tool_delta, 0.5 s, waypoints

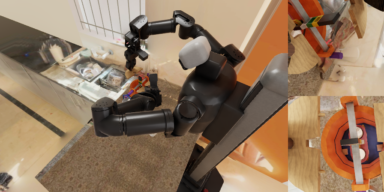R -101 686 882, -12 98 14, -70 2 -71, 18. L 33 748 749, -11 50 86, 99 1 12, 18. Camera 987, 0 75 66, 100 0 0

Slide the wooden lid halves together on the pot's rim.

R518508566494498487482 L494504524502500498482
